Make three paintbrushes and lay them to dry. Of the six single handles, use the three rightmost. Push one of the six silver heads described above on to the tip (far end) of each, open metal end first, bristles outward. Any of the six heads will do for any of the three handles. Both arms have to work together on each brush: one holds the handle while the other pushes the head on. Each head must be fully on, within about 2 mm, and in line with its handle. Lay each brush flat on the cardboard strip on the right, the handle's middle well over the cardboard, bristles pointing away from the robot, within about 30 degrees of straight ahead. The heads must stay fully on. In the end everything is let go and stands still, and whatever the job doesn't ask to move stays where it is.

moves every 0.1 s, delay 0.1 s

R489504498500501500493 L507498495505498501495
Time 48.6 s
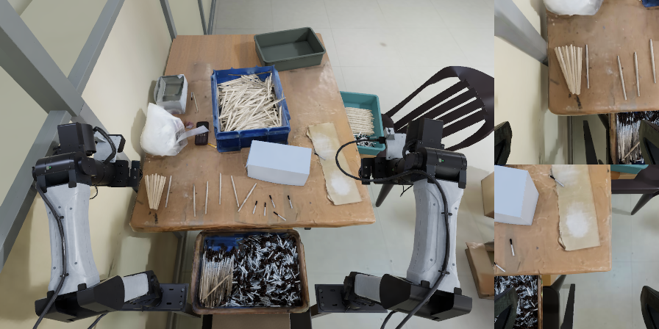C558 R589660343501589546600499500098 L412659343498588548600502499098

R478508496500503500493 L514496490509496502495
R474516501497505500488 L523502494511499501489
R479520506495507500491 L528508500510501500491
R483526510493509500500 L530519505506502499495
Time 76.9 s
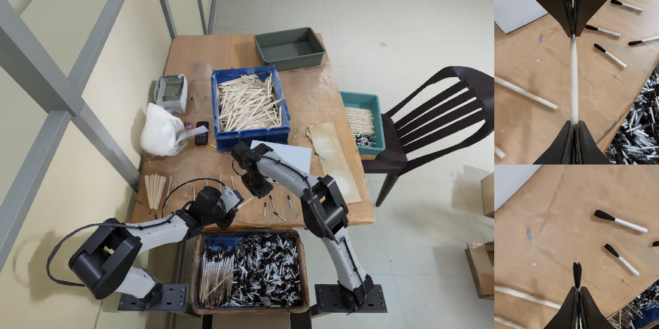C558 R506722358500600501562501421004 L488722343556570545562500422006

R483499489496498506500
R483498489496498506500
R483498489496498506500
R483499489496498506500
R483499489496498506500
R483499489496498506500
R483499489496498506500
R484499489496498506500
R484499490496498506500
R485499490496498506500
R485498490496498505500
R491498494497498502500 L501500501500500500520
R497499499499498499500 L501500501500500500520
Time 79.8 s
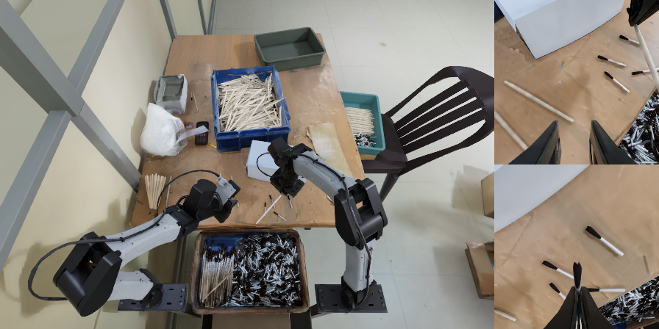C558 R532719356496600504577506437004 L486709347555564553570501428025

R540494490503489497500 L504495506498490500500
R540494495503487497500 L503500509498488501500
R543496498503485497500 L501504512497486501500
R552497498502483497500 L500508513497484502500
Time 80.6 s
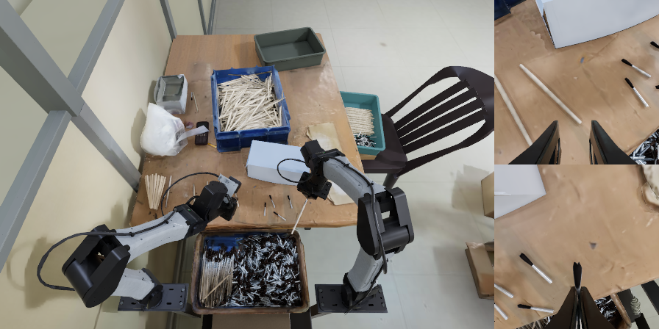C558 R554719354497600503590504456004 L486712351539568562585499447025

R541500529499486497500 L499500518500478499500
R543498530501484498500 L498500517501479500500
R533496523501486498500 L500499514501484500500
R532497523501486498500 L500499514501484500500
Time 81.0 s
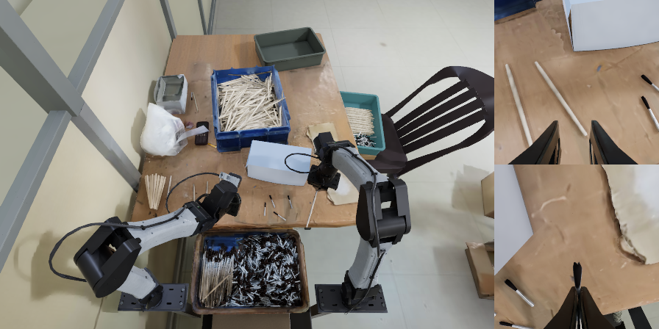C558 R564720363497600502594503466004 L486713355527569568594498465025

R534498525500485498500 L500499514501483500500
R540498530500485498500 L501500514501482499500
R534499522500488498500 L500500512501486499500
R533499523501487498500 L500500512501485499500
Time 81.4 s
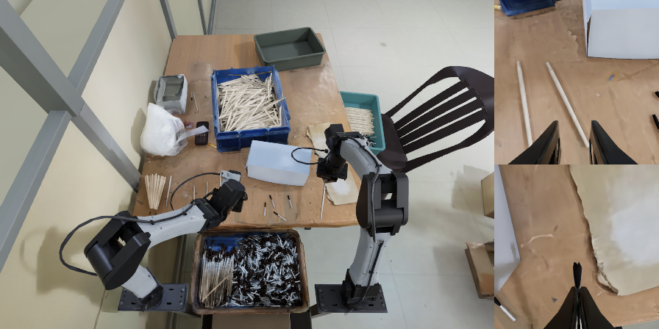C558 R572720371498600502597503477004 L486714358517569571598498479025

R535498524500486498500 L500501513501484500500
R541498530501485498500 L502501514501482500500
R534499521500488498500 L501500512501486500500
R534499521501488498500 L501497513502485498500
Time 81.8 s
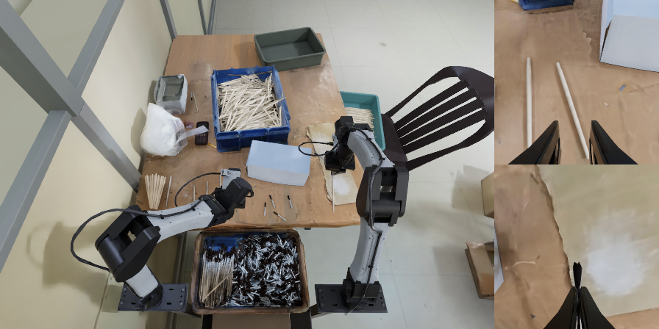C558 R581720379498600502599502489004 L485715361506570571600498493025

R535498524501487498500 L501495514503484497500
R541498529502486498500 L502494515503482497500
R534500519501489498500 L502496511503487498500
R534506516501488498500 L503495514504484496500
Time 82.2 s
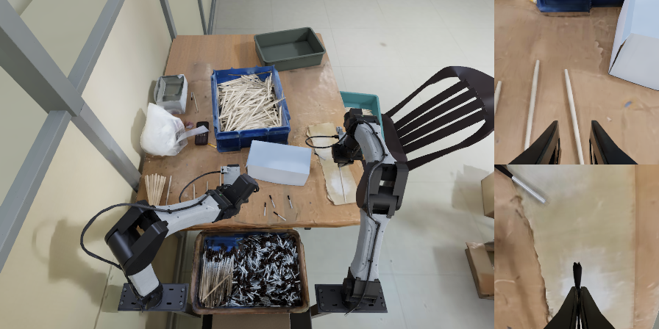C558 R589720388498600504600502500004 L485715364497569572600496508025

R536509516500487498500 L504495517504480495500
R525521512498490499500 L504498514504483497500
R512532504495494499500 L502501508503489498500
R502536499494497500500 L500503503502495500500
